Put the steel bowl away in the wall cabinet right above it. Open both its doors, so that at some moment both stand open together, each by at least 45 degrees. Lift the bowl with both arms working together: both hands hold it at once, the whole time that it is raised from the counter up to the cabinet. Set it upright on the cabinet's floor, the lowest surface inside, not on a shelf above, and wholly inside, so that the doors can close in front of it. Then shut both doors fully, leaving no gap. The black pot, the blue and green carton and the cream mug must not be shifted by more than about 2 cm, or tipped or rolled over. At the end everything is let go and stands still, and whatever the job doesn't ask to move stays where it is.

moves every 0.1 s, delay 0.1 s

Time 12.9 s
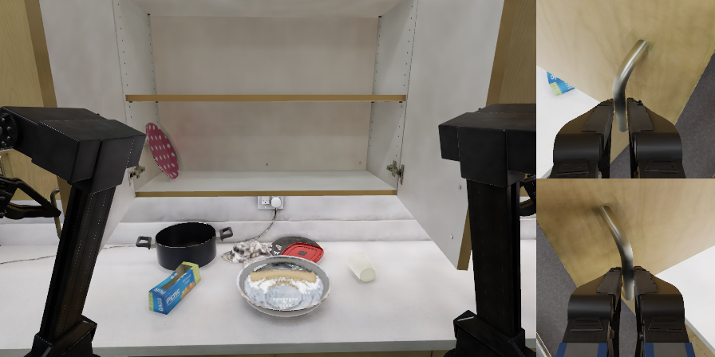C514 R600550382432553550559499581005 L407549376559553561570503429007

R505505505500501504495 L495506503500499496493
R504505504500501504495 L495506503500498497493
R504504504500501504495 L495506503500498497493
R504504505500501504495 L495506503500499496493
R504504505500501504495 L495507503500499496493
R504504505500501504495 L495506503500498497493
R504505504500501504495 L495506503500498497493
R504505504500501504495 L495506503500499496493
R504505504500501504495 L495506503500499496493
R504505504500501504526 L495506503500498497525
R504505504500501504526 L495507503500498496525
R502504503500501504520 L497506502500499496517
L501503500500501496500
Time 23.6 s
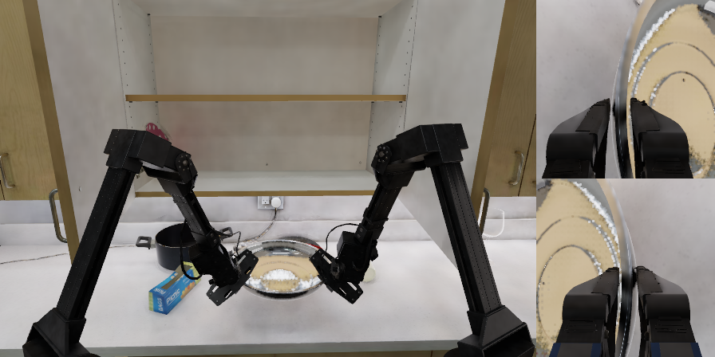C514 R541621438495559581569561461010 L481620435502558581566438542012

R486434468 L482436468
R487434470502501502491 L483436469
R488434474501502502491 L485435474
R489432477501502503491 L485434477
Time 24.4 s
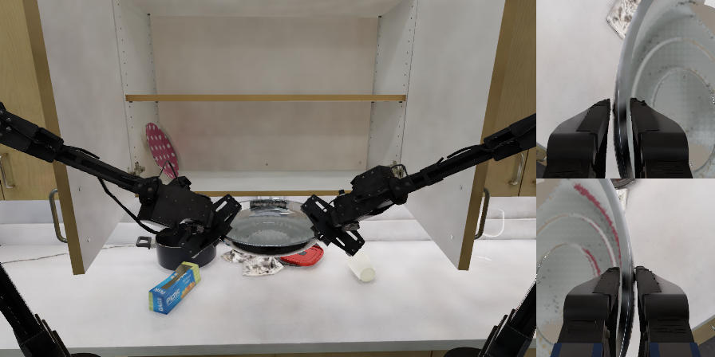C514 R533577421495559581571559461009 L473577417502558582567439542012

R500431513502503503492 L495436513
R501439521502502502492 L496442522
R501455525502501502492 L496458526
R501467526502501502492 L496470527
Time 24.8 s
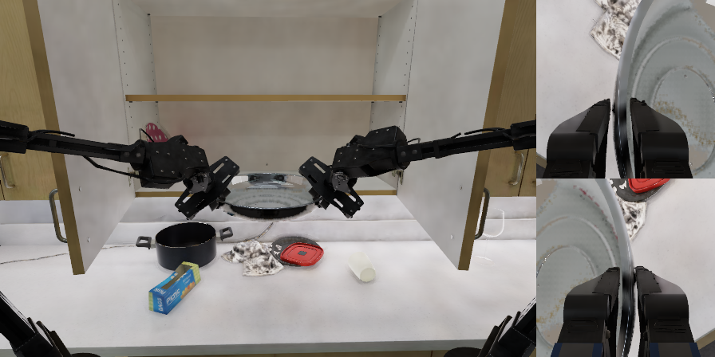C514 R532558425496559581570559460009 L472557420502558581566438543012

R501480518502502502492 L496483519
R501487510502502502492 L496489512
R501489506502501501492 L496492508
R502490505503501501492 L497493507
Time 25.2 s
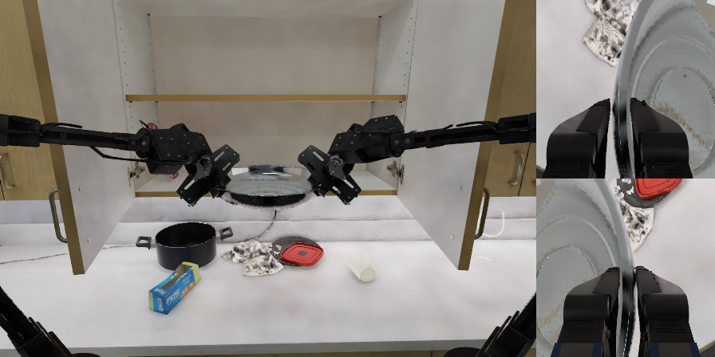C514 R532554429496560580569560460009 L472553424502559581566438543012

R501490505503501501492 L496492507
R501490505503501501492 L496493506
R501491504 L496495504
R501495502 L496498503
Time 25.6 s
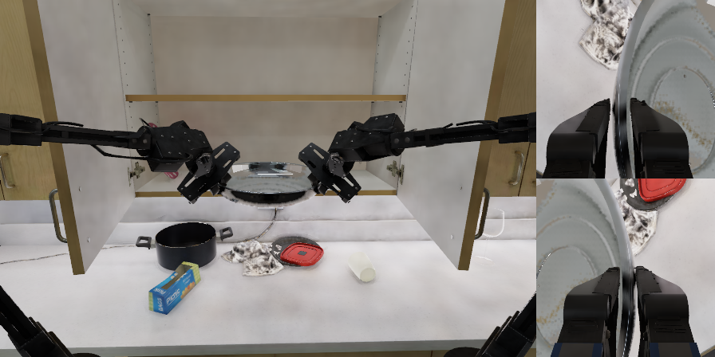C514 R532552430496558581569561460009 L472551425502558582566438542012

R501497501 L497500502
R501497501 L497501501
R501498501 L497501501
R501498501 L497501500
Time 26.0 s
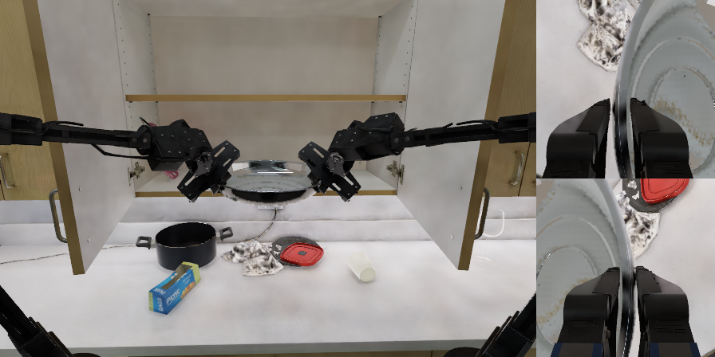C514 R532552430495558582569561461009 L472551426502557582566437542012

L497501500
L497501501
L497501501
L497501501
L498501500
L497502500
L498501500
L498501500
R501497510 L497500511
R501496520 L497499520
R501495538 L498497537
R501494550 L498496550
R502497561 L499498560
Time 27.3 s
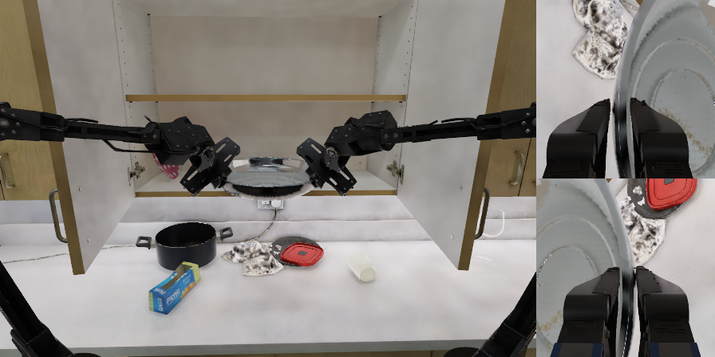C514 R532550439496558582569561461009 L471549435501557582566438542012

R501499566 L499501566
R501503569 L499504568
R501504569 L499506569
R502505569 L500506568
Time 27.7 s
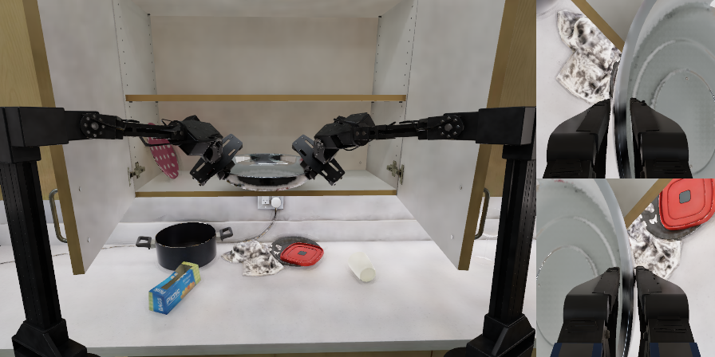C514 R531552462496558581569560460009 L470551458500558581566439543012

R502504568 L501504568
R502504563 L500505562
R502503556 L500504556
R503502546 L501502545
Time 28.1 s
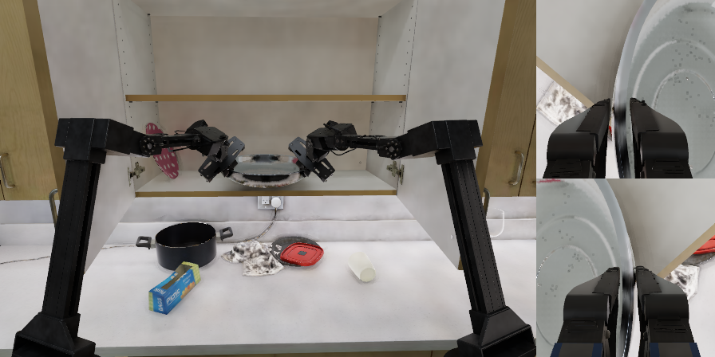C514 R530556486496559580569560459009 L470555482500559581566439544012

R503499537 L501500536
R503497528 L501497527
R503494522 L502495521502501499490
R503495517 L502496516
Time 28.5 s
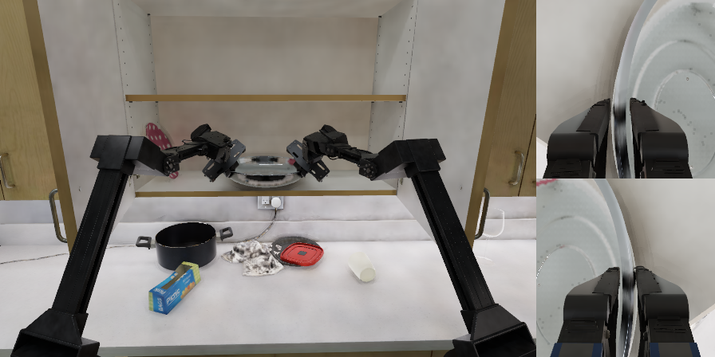C514 R529559498496559580569560459009 L469558494500559581566439544012

R503496514 L502497513
R503498512 L503499510
R503499510 L503501509
R503501508 L502503507
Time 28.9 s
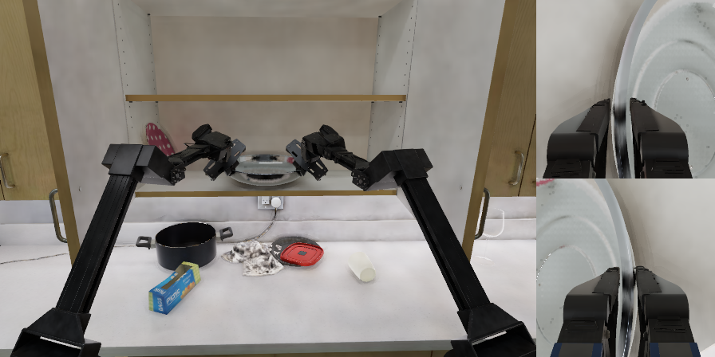C514 R529559504496558581568561460009 L469558500500558582566439543012

R504504507 L503504506
R504505507 L503505505
R504506506 L503508504
R504506504 L503507502
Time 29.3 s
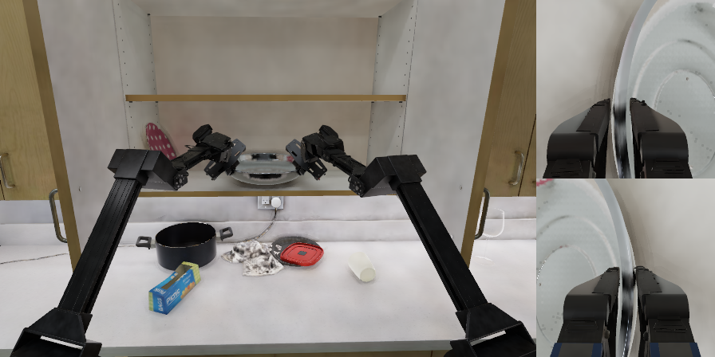C514 R529559506496557582568562461009 L469558502500557582566438542012

R503507502 L502507500
R504507500 L503507498
R504506500 L503506498
R504507500 L503506498
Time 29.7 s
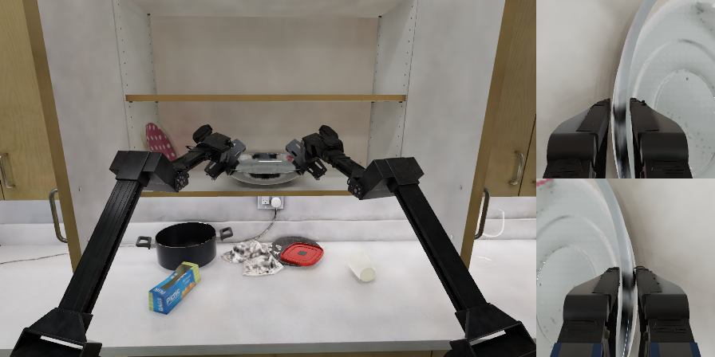C514 R529559507496557582568562461009 L469558503500556583566438542012

R504507500 L503506498
R503506500 L503507498
R504507500 L503506498
R504506500 L503507498
R503506500 L503506498
R503506500 L503507498
R503506500 L503506498
R503506500 L503507498
R503506500 L503506498
R503506500498500500540 L503506498499501499540
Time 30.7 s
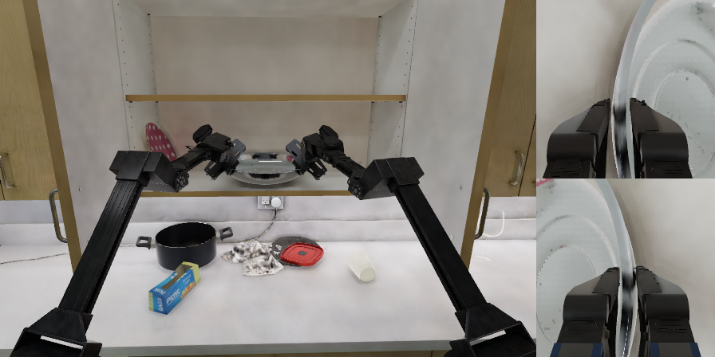C514 R529559507495557582568562461009 L469558503500556583566438542012

R503506500498500500540 L503506498499501499540
R501504499499500499534 L504505498499501500531
R493498498501499499515 L514499496500503500511
R486494496501497499500 L522495494501504500500
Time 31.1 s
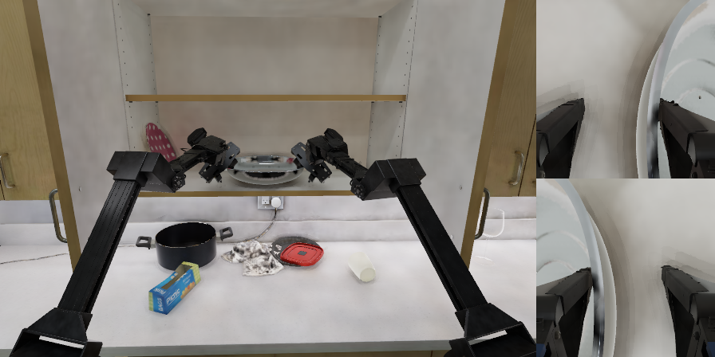C514 R534563508497559581567561457050 L464562504498558581564438545051

R485493496501497500500 L519496495501504500500
R488493497 L517494496501503500500
R487493497 L511491497
R492485493 L501482494
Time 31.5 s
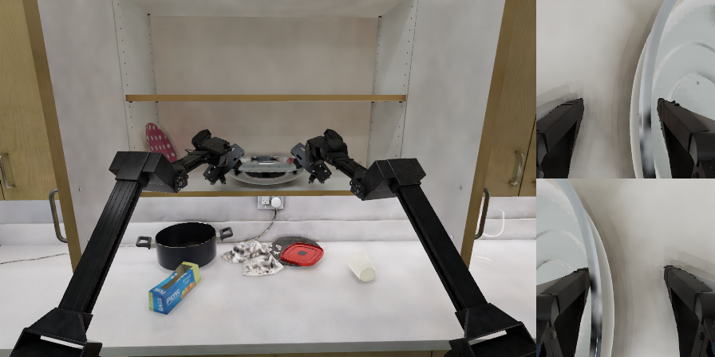C514 R533563508497559580567561457052 L468563503500559581566439544051

R497477490 L495473491
R503466485 L494466486
R507461482 L493464484
R507461479 L493466479
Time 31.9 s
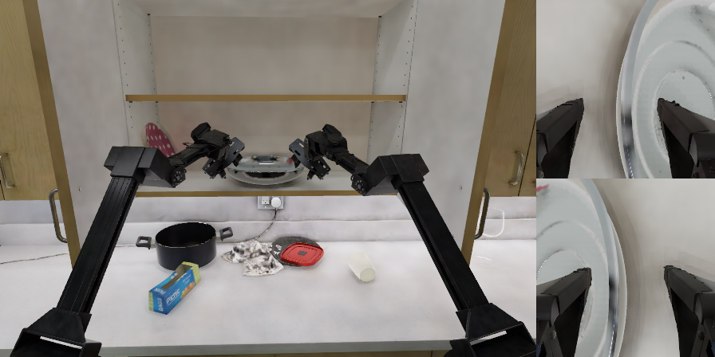C514 R532558505496559580568561458052 L468556500501558581566438543051

R506463476502500499500 L494469476501501500500
R504472474503499498500 L496477473502502502500
R502479473505498498500 L497485472504503503500
R500487470506496498500 L499495469505504504500
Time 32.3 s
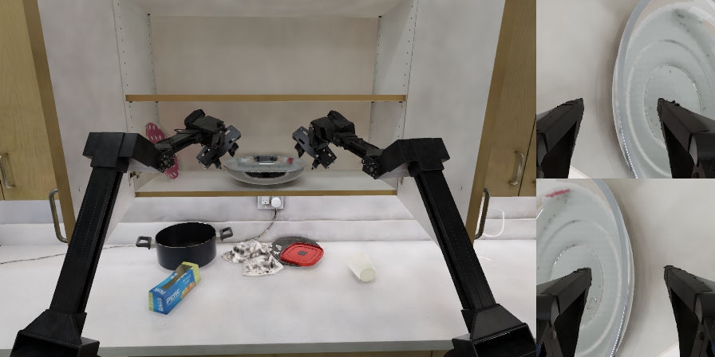C514 R534548497497558581569560460052 L466547491501557582567439542051

R500492467507496497500 L501500466506505504500
R501497461509494497500 L500506460507507504500
R501502456510493496500 L499510455507509504500
R504508447511490495491 L497516445508511505491
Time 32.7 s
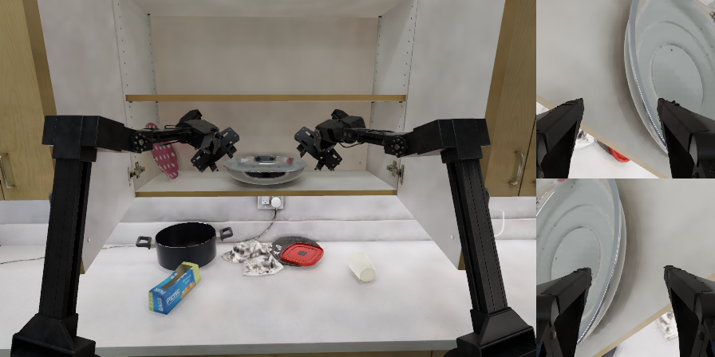C514 R535546485494551586573561469052 L466547478504551586573439532051

R506512440511487495490 L495522438509514506491
R508515434510484495479 L494525431509517506480
R510517430509482494484 L493528428508519506484
R514519429506481494477 L489529426506520506477
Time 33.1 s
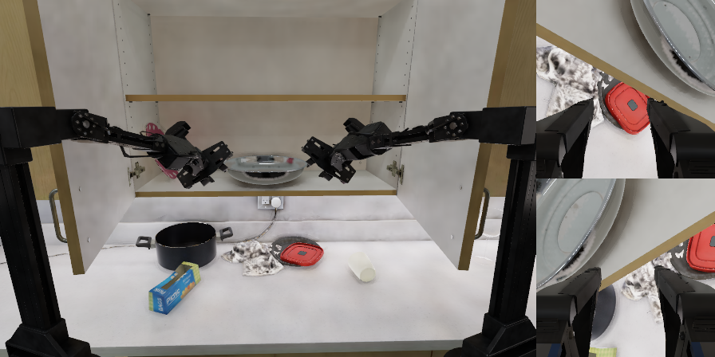C514 R536548463481539590579560491033 L466551456517540590580441511033

R518519432505482494484 L485529430504518505484
R513517455501488497491 L489524453501513504492
R512517453499487496484 L490526451499514506486
R514521442498484493485 L489529439498517507486
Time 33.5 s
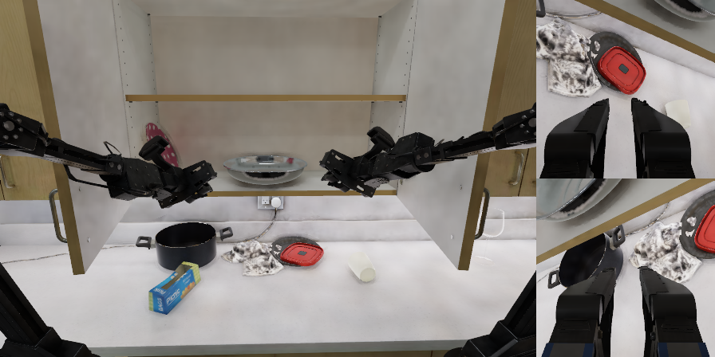C514 R540551442464532588581557512010 L463556433534534587583445489009

R517520430498481491500 L487530428498520507500
R517521426496481491500 L487531425497520508500
R515521424494481491500 L489531424495520508500
R515521424492481490500 L490530424493520509500
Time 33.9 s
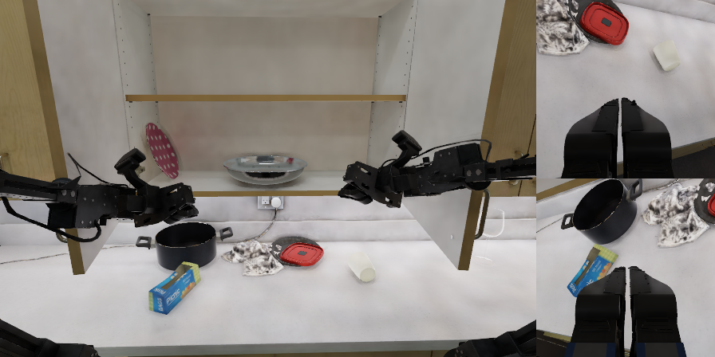C514 R545552417448535578581549532000 L460562407551536578582453467000

R516519423491482489500 L489529425491520510500
R516518423489483489500 L488526426489519510500
R516516427488485489500 L486522431488516509500
R516514431487487489500 L485517436488514509500
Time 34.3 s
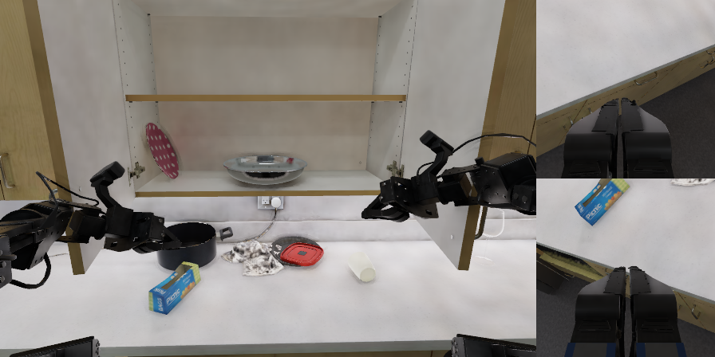C514 R550555389438548562578538549000 L458569380563549561578464449000

R520511443488490488500 L480510447488510509500
R524505453489492489500 L475503457490506509500
R537497468493496487500 L459490472495501512500
R549492478496499485500 L445481482498496514500
